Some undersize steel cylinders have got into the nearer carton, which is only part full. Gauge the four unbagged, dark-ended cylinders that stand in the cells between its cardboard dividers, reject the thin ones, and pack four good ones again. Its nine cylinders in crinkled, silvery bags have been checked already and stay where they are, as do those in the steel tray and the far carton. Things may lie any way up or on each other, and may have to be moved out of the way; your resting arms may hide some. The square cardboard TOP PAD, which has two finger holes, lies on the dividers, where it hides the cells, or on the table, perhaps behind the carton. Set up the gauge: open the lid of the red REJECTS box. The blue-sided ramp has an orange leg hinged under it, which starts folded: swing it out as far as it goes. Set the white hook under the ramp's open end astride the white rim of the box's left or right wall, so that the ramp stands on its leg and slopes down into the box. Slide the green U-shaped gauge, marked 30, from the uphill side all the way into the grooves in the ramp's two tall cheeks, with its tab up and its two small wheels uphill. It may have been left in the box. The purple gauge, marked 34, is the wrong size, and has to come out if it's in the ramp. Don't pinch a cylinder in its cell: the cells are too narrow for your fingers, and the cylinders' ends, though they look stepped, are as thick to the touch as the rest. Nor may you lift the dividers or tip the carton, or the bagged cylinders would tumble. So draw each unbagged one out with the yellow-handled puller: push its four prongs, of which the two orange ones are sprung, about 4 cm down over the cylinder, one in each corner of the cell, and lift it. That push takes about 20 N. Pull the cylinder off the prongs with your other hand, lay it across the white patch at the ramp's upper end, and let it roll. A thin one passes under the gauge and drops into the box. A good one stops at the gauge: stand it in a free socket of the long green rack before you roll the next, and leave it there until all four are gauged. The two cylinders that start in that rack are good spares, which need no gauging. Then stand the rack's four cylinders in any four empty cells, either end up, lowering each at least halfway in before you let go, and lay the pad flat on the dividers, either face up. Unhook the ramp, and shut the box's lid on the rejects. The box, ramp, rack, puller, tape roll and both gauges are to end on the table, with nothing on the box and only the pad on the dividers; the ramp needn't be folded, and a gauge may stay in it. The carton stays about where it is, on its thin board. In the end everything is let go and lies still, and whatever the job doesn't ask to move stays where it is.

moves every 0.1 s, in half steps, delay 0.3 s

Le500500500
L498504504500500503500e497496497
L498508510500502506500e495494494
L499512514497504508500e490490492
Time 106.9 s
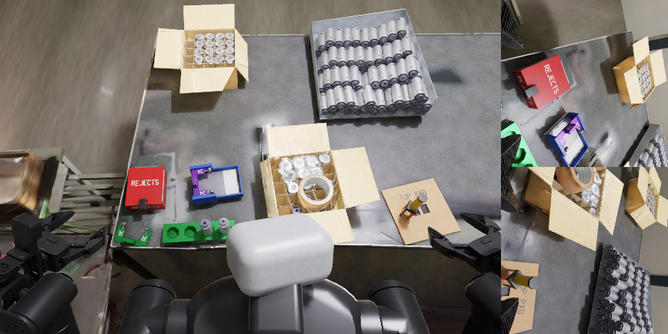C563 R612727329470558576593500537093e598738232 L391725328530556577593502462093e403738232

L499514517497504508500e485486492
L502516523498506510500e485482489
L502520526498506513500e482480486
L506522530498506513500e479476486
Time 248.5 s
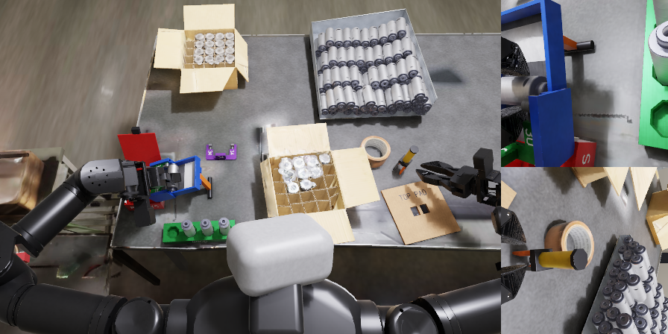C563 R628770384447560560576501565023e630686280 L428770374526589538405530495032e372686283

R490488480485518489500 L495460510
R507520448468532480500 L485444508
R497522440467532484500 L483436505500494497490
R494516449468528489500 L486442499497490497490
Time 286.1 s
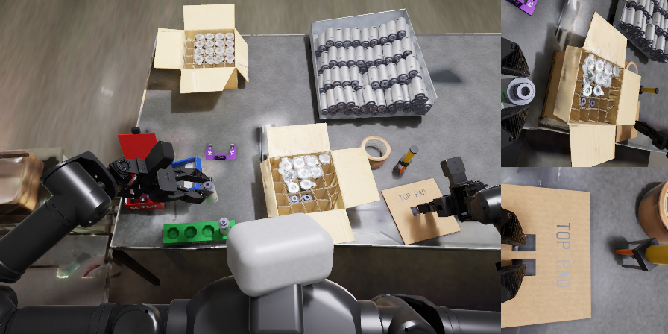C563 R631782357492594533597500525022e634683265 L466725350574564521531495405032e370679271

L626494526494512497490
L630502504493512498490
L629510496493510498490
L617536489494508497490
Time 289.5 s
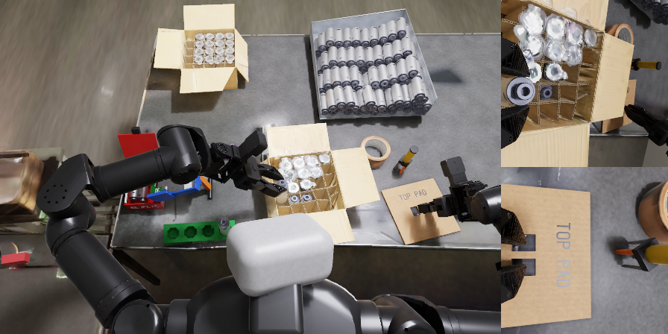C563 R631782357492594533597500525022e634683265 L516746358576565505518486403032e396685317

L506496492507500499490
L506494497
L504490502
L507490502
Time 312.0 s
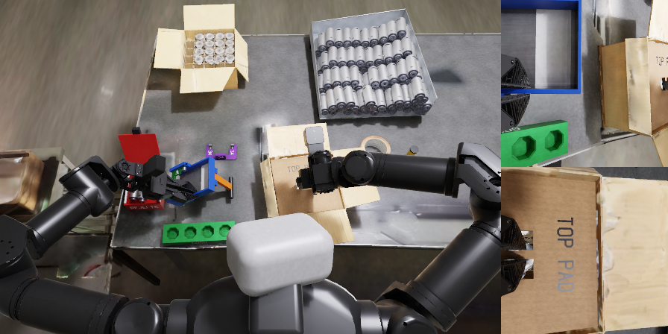C563 R533762369497594533599499512010e607665315 L449769360576565504505500400006e374688285

L504504504
hold
hold
hold
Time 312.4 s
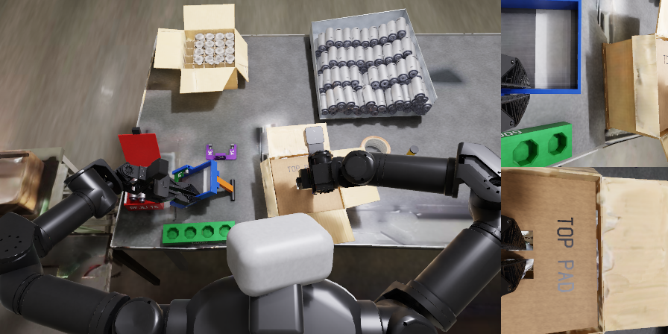C563 R533762369497594533599499512010e607665315 L450773360576565503504500400006e375689287

R500500500500500500514 L500502500501498501525
R500500500500500500512 L500502500501498501525
R500500500500500500510 L499500499499500501520
L497498500500500500508
hold
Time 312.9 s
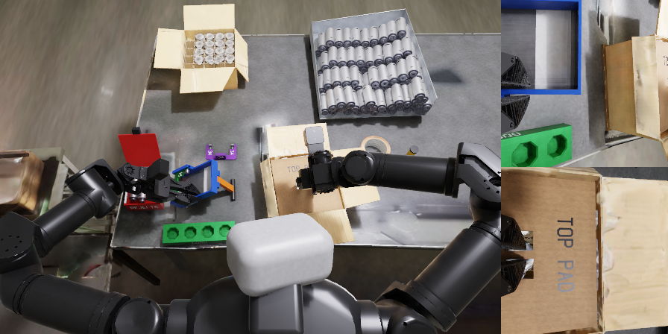C563 R533762369497594533599499512014e607665315 L451773360576565504505501400015e375689287

hold
hold
hold
hold
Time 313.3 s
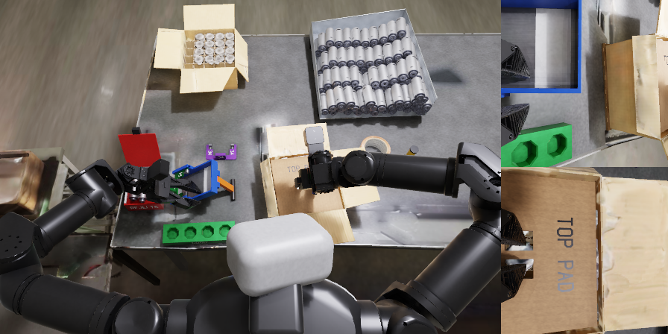C563 R533762369497594533599499512021e607665315 L451773360576565504505501400029e374689287

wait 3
R500474500 L482484501
R500450500 L463468498
R513430502503500500540 L439456507500486503515
R526428496501500501540 L424454512500474506515
R556432484501500501540 L410452514500456508511
R580434476503500500522 L403454518497440511500
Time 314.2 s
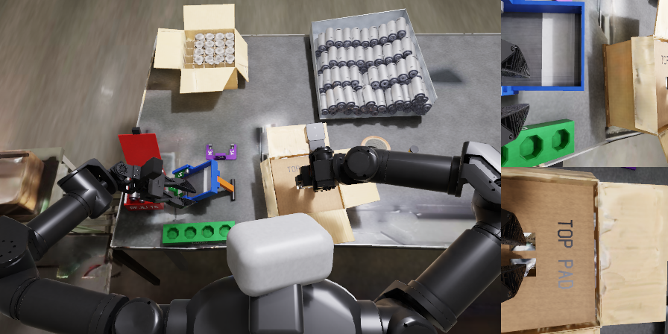C563 R534756368497594533599499512025e608663313 L445769359575566505506500400031e373688283

R595436468503502500511 L404452522497436511500
R597436466 L412450528497438511500
R575450475 L424450542495440510500
R550464487 L435448553494440511500
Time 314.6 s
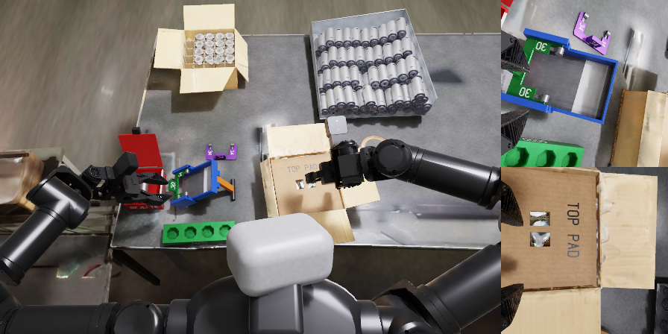C563 R547744363497594533599499512068e617660301 L426761363564572528541499409043e369684268

R523482493 L446448565492440510500
R508492500 L458448573492442510500
L466450588491440508500
L477450599491440505500
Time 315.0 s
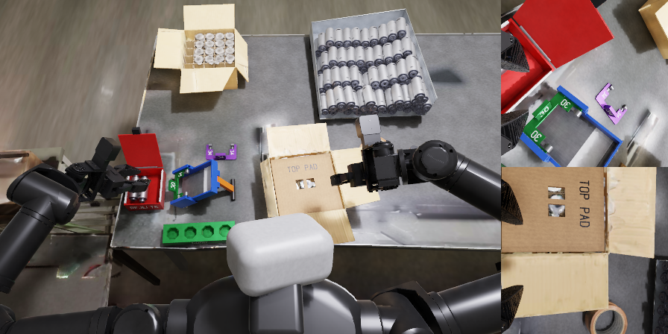C563 R560735358497594533599499512069e626663288 L409753372539578549579499438043e369682264

L485454600490444504500
L490460596489446502500
L494470573493460501500
L496482549496476501500
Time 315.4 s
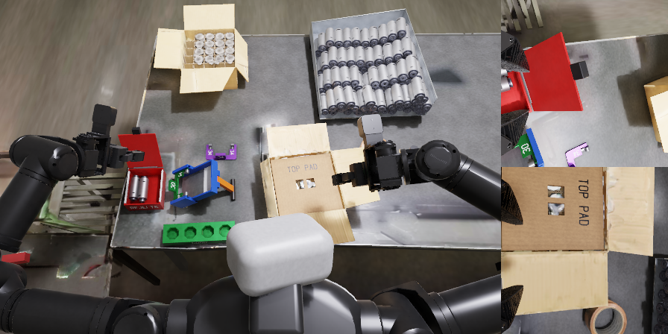C563 R561735359497594534599499512069e626663287 L402744389511583554598500479043e372678281

L496494522497488500500
L502498509
hold
hold
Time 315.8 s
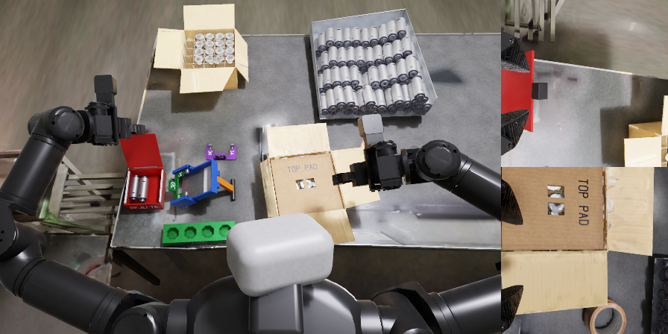C563 R561735359497594534599499512069e626663287 L401738402497586551600501505043e379675297

hold
L501520513
L499540525499502501500
L499550528
L500546527
L499528514499500499495
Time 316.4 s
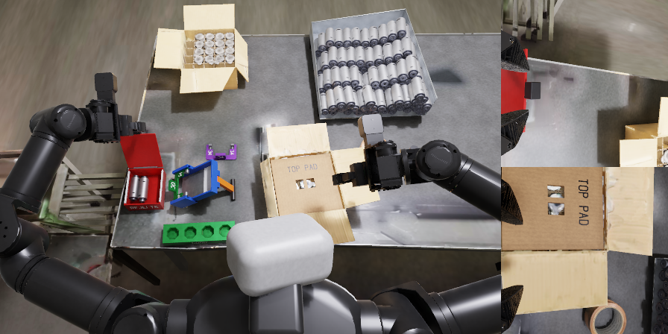C563 R561735358497594534599499512069e626663287 L400740405497586551600501505043e380675299

L500512503499502499495
L499502501500500500490
L501502499499500501490
L503502500500500500490
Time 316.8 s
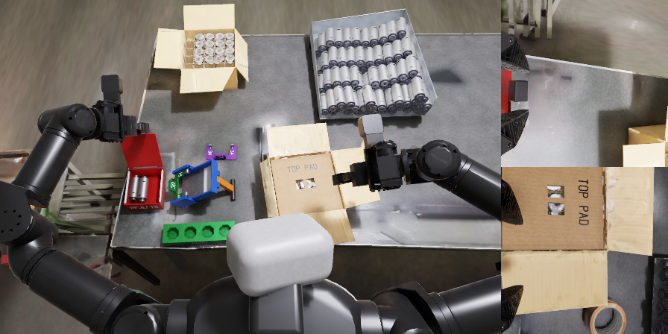C563 R561735358497594534599499512069e626663287 L400747409497586550600500505041e383676303

L503502500500502500490
L501502499500500500490
L499502499500500500490
L500502497500500500490
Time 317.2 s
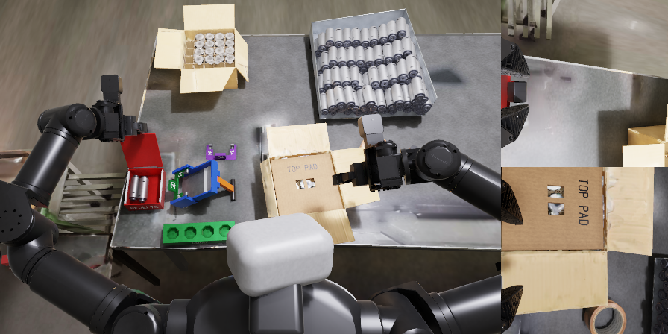C563 R561735358497594534599499512069e626663287 L400747409497586550600501505030e383676303

L500502497500500500490
L499502499499500501495
L499502499499500501495
L501492477500500500495
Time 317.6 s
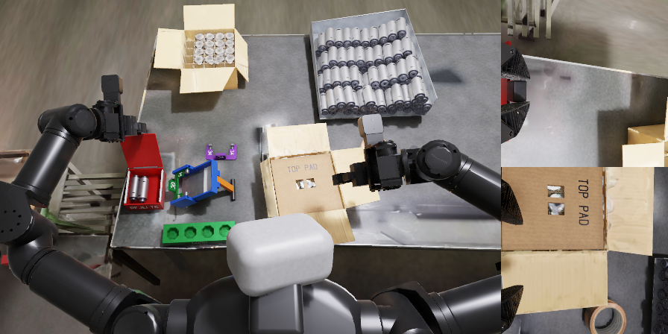C563 R561735358497594534599499512069e626663287 L400747409497586551600501505024e383676303

L501482456503500500505
L502478434504502499500
L502480422506502500500
L503488414508500500500
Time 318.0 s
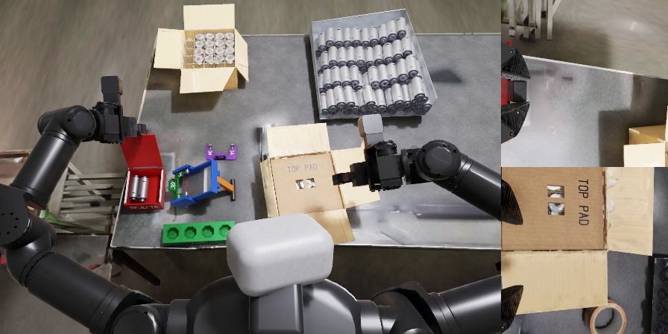C563 R561735358497594534599499512069e626663287 L401746406497586551600501505024e381677300

L503496414510500499500
L503510414508500500500
L504518415508500500500
L503532417508502500500
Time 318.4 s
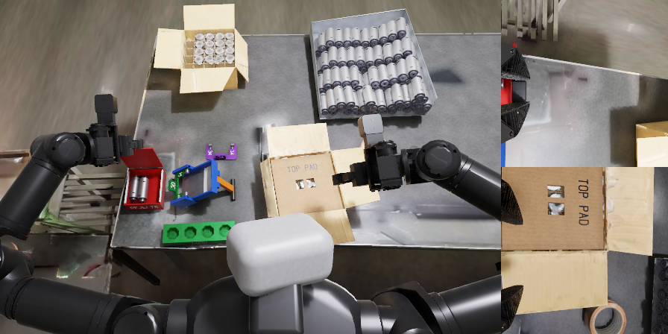C563 R561735358497594534599499512069e626663287 L401743391497583555600501505024e373678283

L504540418508502500500
L504554421506500500500
L502562425506500500500
L502574431506500500500
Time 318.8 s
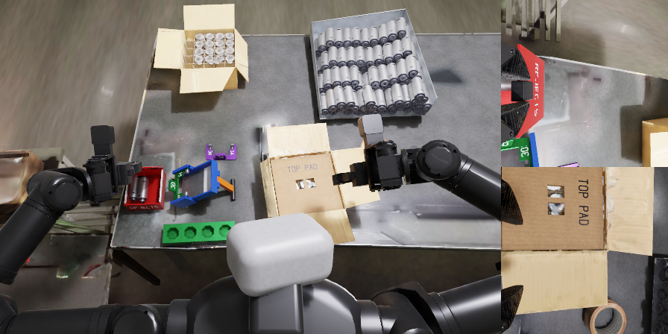C563 R561735358497594534599499512069e626663287 L402747375497579562600501504024e369682264

L502582434503500500500
L503584446503500500500
L502582458503498500500
L502572469501498499500
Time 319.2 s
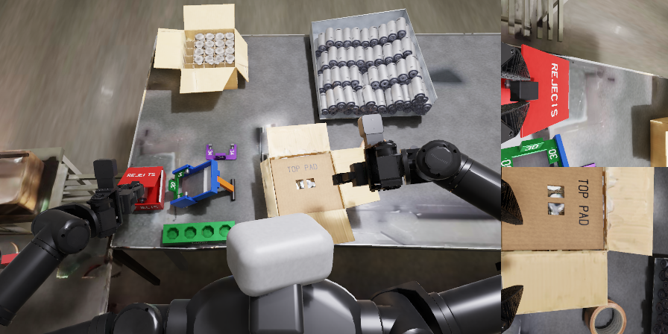C563 R561735358497594534599499512069e626663287 L402758362497574567600501504024e369684248

L501562477501500499500
L501556483
L502552487500500500500
L500532492
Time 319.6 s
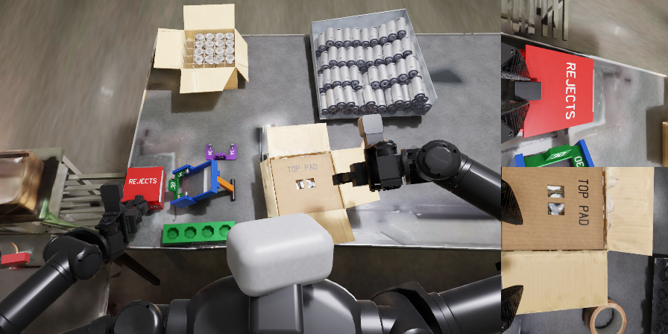C563 R561735358497594534599499512069e626663287 L402771357496571571600501505024e370685243

L500518492
L499516490
L499514490
L501514489
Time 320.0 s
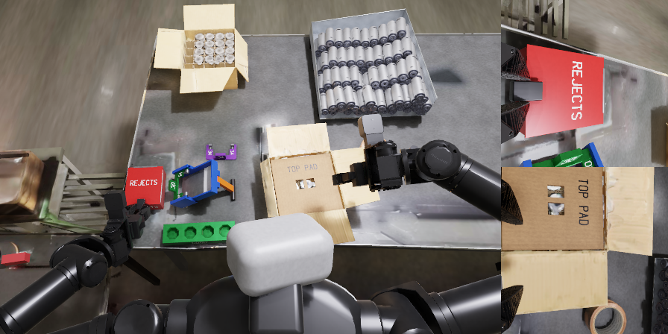C563 R561735358497594534599499512069e626663287 L402777356496569572600500505024e370686245

L501514489
L499514490
L499514490
L501514489
L501514489
L499514490
L499514490
L501514489
L501514489496502501520
L499514490496502501520
L499506496497500500516
L500502500500500500506
hold
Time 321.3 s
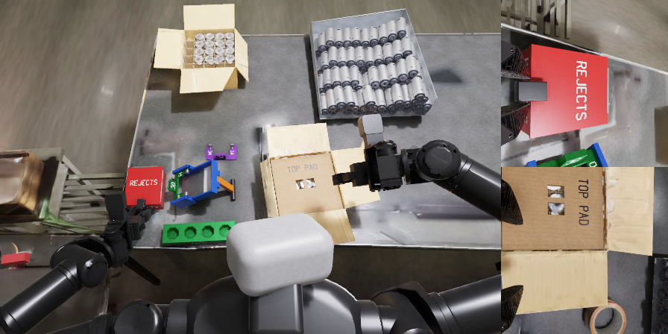C563 R561735358497594534599499512069e626663287 L402779355496570571600501505032e370686245

hold
hold
hold
L501488486
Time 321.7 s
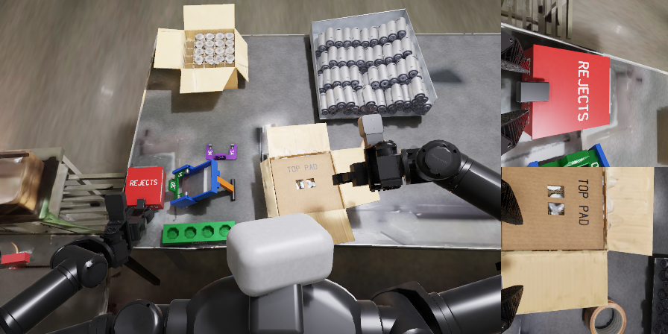C563 R561735358497594534599499512069e626663287 L402779355496570571600500505043e370686245

L501474472
L502450466500500500527
L500432467500500500527
L500414479503500500520
L498406489503498500508
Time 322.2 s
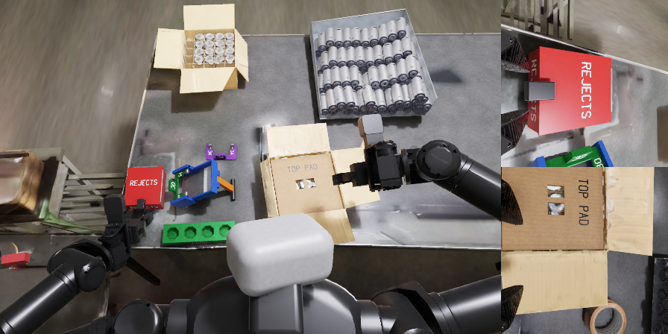C563 R561735358497594534599499512069e626663287 L403776351496571570600501504046e371685240

L499422496
L496440501
L497470500
L497488503
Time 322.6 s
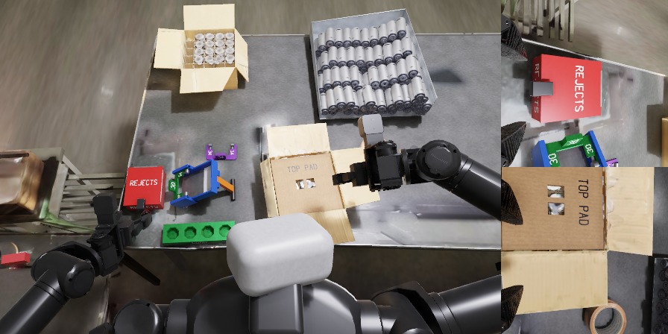C563 R561735358497594534599499512069e626663287 L403761346497571570600500505069e375681229

hold
hold
hold
hold
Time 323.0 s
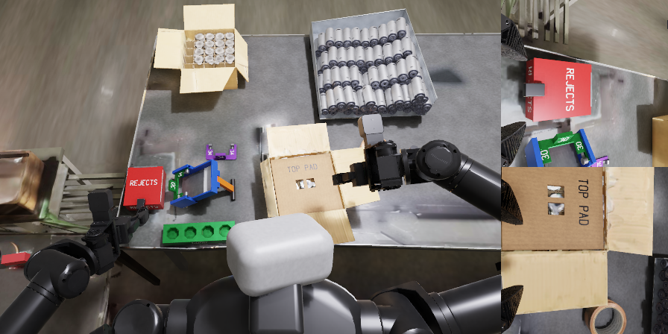C563 R561735358497594534599499512069e626663287 L403755346496571571600501505070e376681226

hold
hold
hold
hold
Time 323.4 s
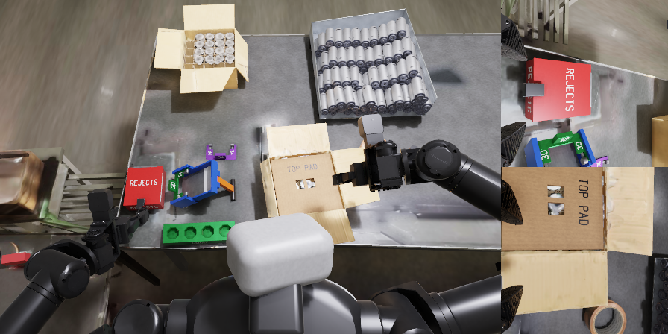C563 R561735358497594534599499512069e626663287 L403755346496570571600501505070e376681226

hold
hold
hold
hold
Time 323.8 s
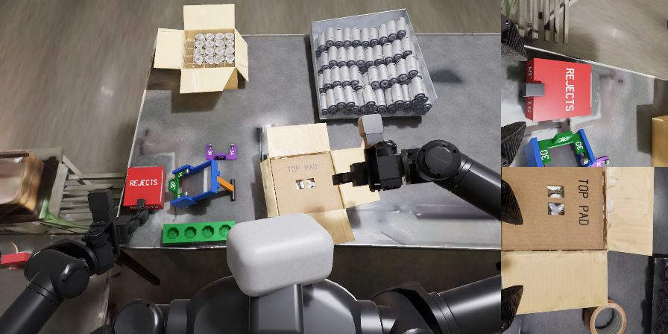C563 R561735358497594534599499512069e626663287 L403755346496570571600501505070e376681226

done
